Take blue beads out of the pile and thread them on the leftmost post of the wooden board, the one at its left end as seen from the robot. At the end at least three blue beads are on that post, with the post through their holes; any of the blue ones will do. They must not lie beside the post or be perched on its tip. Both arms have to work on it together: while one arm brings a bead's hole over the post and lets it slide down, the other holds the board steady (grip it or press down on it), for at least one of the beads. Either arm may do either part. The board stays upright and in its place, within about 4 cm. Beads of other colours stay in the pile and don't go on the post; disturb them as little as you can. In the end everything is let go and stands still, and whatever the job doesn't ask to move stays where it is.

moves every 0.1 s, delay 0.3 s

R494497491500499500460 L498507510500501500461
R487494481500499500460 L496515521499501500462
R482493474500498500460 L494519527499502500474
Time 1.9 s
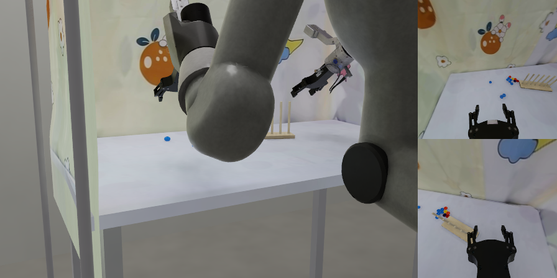C512 R573535600457561566583498556070e642523494 L481530528477558578596499529070e505519406

R480493471499497501469 L494518530500502500492e481495521
R481493472499498501480 L492519528499502501500e481494521
R482503474499498501493 L492519528498502501500
R483513476499497501500 L493519529499502500500
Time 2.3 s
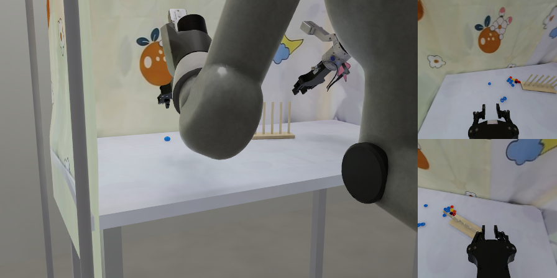C512 R568532591455561565582498558015e640525491 L480537538479559578596498527031e502519412

R485519476499497500500e509502487 L494519531500502500500
R491511485e509500495 L496512518
R497519494500498499500 L497511518499502500500
R499527499500498500500 L495516525
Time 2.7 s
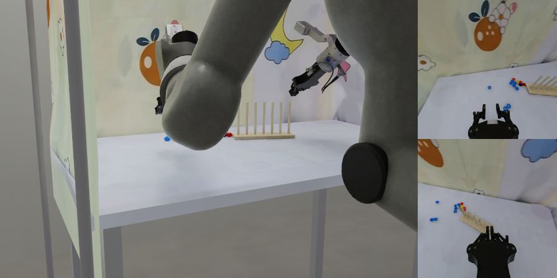C512 R561536581452561563580500560004e639526485 L476546549481560578597500524031e497518420

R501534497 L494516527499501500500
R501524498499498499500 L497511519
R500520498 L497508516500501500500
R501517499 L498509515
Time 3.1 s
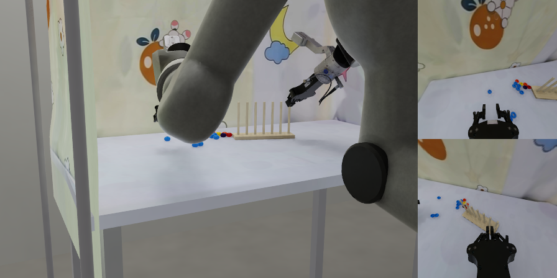C512 R560544580451561562579500562004e643526484 L475552558482561577597500522031e495516428

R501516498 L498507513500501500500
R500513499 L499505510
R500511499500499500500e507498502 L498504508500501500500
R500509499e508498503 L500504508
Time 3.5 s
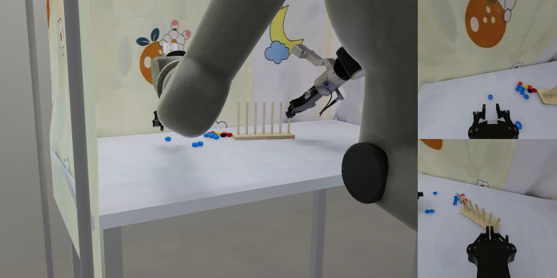C512 R560551580450561561578500563004e646526483 L473556563484561577598500521031e495515434

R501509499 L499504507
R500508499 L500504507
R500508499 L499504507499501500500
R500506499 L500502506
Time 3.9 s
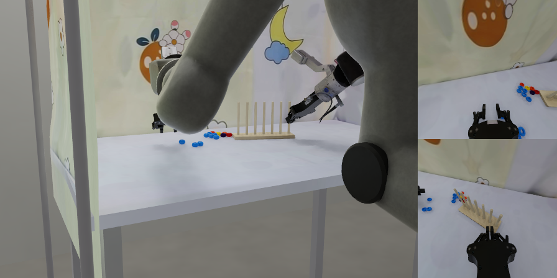C512 R560554580450561561577500564004e647525483 L473558566484561578598500520031e495514437

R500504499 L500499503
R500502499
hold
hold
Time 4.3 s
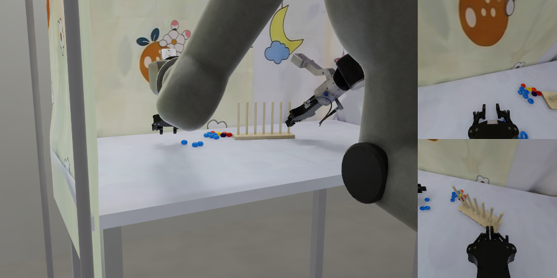C512 R560556580450561561577500564004e648525483 L472559568485562577598500520031e494514439

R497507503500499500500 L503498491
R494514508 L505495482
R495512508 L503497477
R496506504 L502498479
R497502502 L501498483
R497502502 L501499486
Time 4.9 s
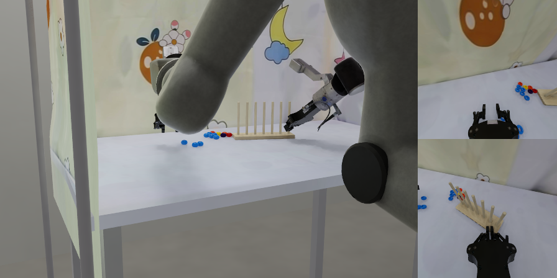C512 R559561582450562561577500564004e647525484 L474557563485561577598500519031e494515434

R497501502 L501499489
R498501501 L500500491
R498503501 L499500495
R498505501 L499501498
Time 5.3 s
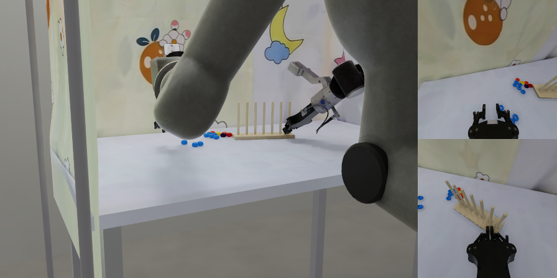C512 R558562582450562560577500564004e646525485 L475556557485561577598500519031e494516429

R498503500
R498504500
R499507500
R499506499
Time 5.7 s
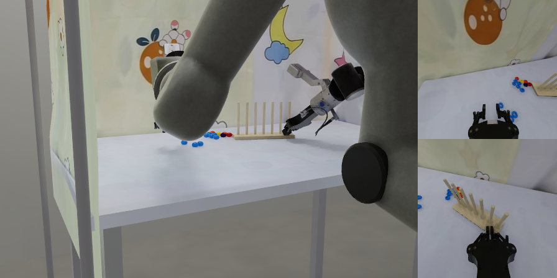C512 R558563583450561561577500564004e646525485 L475555557485562577598500519031e494516428

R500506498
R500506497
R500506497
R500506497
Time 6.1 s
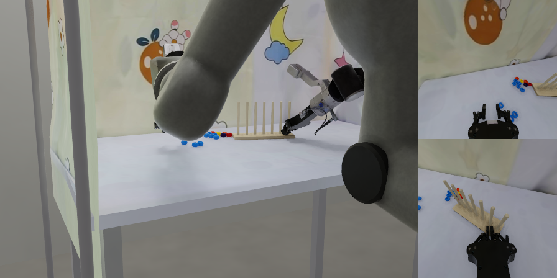C512 R557563584449560561577500564004e646525486 L475556556485562577598500519031e495516428

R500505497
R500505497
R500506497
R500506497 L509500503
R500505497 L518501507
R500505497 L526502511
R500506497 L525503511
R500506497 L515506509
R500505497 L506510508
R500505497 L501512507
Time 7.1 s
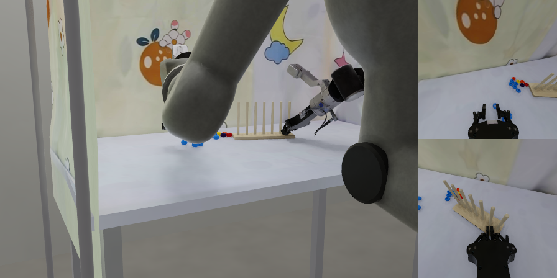C512 R557563584449560561577500564004e646525486 L483557559485562577598500520031e498517430

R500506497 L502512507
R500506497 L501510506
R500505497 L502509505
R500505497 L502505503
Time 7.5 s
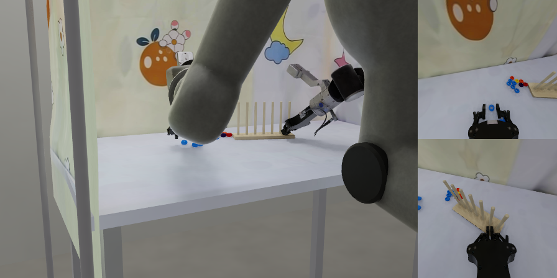C512 R557563584449560561577500564004e646525486 L483562561485562577598500520031e499518432

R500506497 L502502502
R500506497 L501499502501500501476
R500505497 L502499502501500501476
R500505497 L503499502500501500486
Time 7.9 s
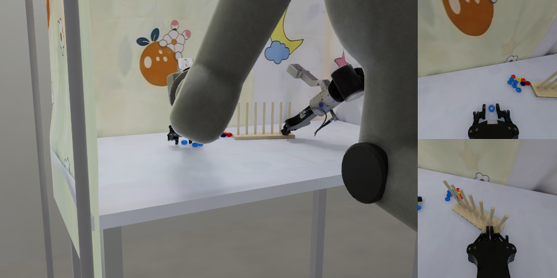C512 R557563584449560561577500564004e646525486 L483565562485562577598500520031e500518433

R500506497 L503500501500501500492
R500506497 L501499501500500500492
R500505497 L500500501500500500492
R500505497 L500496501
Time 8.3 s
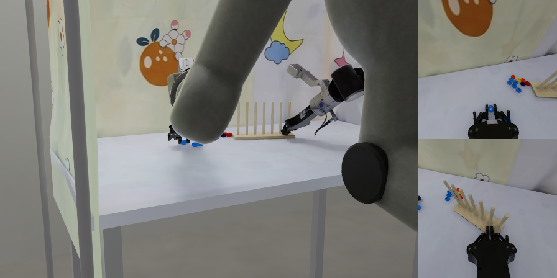C512 R557563584449560561577500564004e646525486 L484565562485562577598500519016e500518433

R500506497 L500492500
R500506497 L499483501
R500505497 L498478500
R500505497 L498484501
R500506497 L498494501
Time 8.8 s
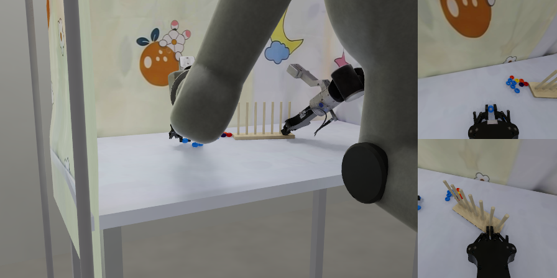C512 R557563584449560561577500564004e646525486 L485562562485562577598500519016e500518433

R500506497 L498499500
R500505497
R500505497
R500506497
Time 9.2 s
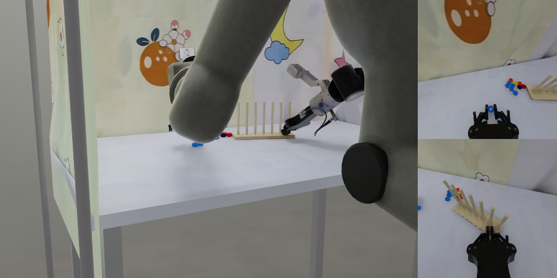C512 R557563584449560561577500564004e646525486 L484558562485562577598500519016e500518434

R500506497
R500505497
R500505497
R500506497
R500506497 L512498505500502500490
R500505497 L524496510500503500490
R500505497 L533491513500504500490
R500506497 L535488514501505500490
R500506497 L535486515501505500490
R500505497 L522492509
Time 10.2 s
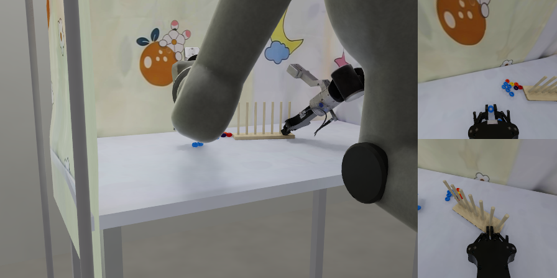C512 R557563584449560561577500564004e646525486 L491557565487562577599500516016e501518436

R500505497 L527482512501504499490
R500506497 L538472515500507500490
R500506497 L547462520501509500490
R500505497 L544461519501508500490
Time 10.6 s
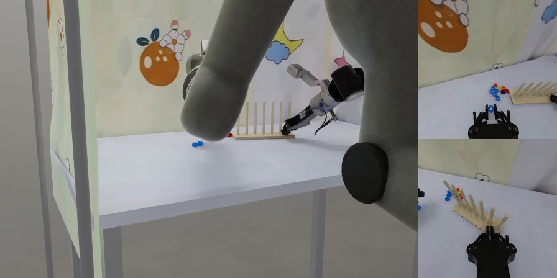C512 R557563584449560561577500564004e646525486 L501552569491562578599500511016e504518441

R500505497 L536468515501506500490
R500506497 L530473513501505500490
R500506497 L516487507e498494510
R500505497 L506494503e495496503
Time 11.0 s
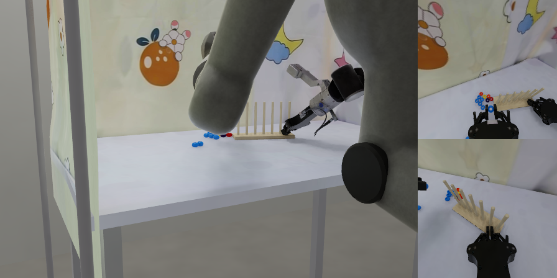C512 R557563584449560561577500564004e646525486 L518538576500562579600501500016e507516449

R500505497
R500506497
R500506497
R500505497
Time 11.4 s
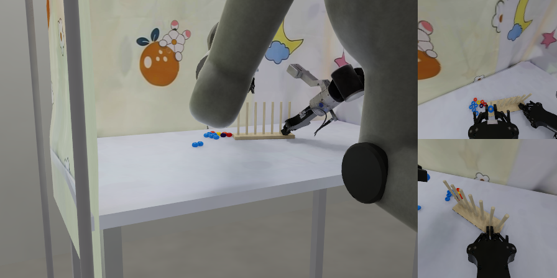C512 R557563584449560561577500564004e646525486 L522534578502561579600500498016e507515453

R500505497
R500506497
R500506497 L501501505
R500505497 L502502511
R500505497 L503501514
R500506497 L504501512
R500506497 L503500507e493493507
R500505497 L502501504e490494504
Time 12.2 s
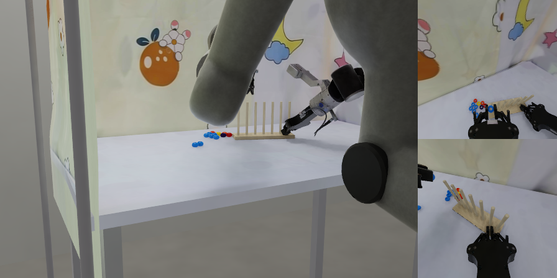C512 R557563584449560561577500564004e646525486 L522535581501562579600501498016e507513455

R500505497 L497503503
R500506497 L499504501
R500506497 L501504500
R500505497 L501504500
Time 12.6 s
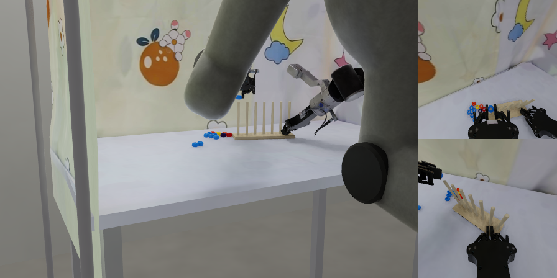C512 R557563584449560561577500564004e646525486 L523536584502562579600501498016e505511457

R500505497 L500505500e492497499
R500506497 L500505499e491496500
R500506497 L497503500
R500505497 L500504501
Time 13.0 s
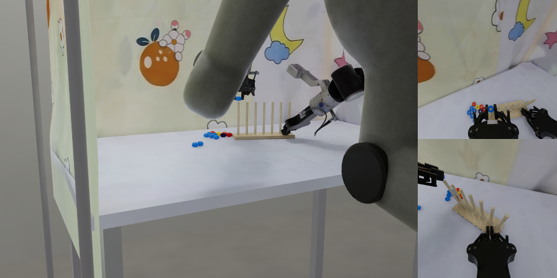C512 R557563584449560561577500564004e646525486 L524537584502562579600500497016e505511457

R500505497 L500505501
R500506497 L500505500
R500506497 L500504499
R501505497 L500503499
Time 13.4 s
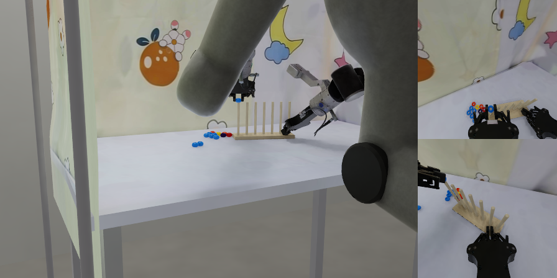C512 R557563584449560561577500564004e646525486 L523538584502561579600500498016e503510457

R501505497 L500503499
R500506497 L500503499
R500506497 L500503499
R501505497 L500502499
R501506497
R501506497
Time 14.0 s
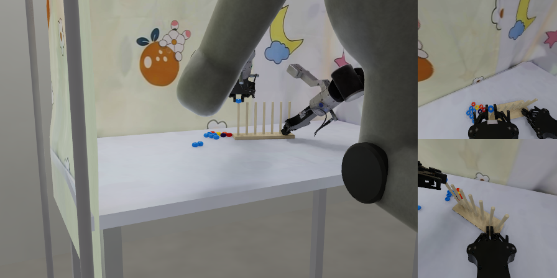C512 R557563584449560561577500564004e646525486 L523539584502561579600500497016e503510457

R501506497 L500506500
R501506497 L500511501
R501506497 L501518500
R501507497 L501521500
R501507497 L501524500
